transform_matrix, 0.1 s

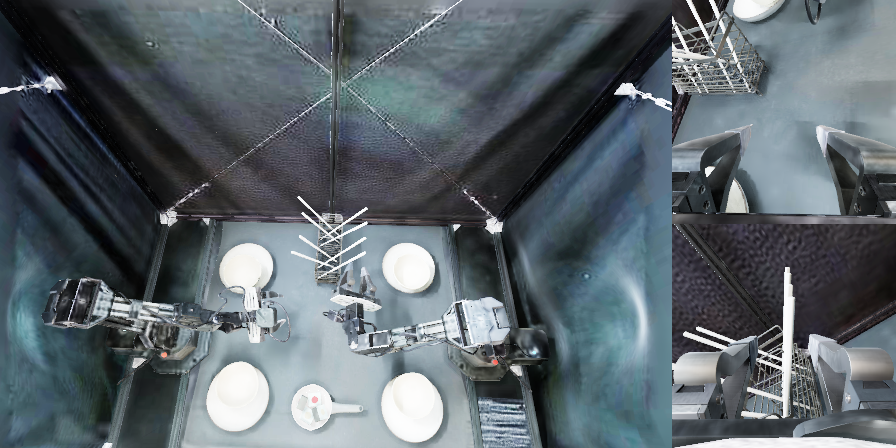R 174 -72 207, 99 1 -11, -5 -82 -57, 40. L 77 148 114, 36 -67 -65, -92 -15 -36, 62. Camera -206 5 1248, 45 -1 -89, 2 -100 2
right matrix: 0.099 -0.052 0.994 0.174 -0.576 -0.818 0.015 -0.072 0.812 -0.573 -0.111 0.207; gripper: 0.040
left matrix: -0.147 -0.920 0.363 0.077 -0.730 -0.146 -0.667 0.148 0.667 -0.363 -0.650 0.114; gripper: 0.062

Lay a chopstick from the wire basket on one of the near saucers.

right matrix: 0.086 -0.048 0.995 0.180 -0.573 -0.819 0.010 -0.074 0.815 -0.571 -0.097 0.210
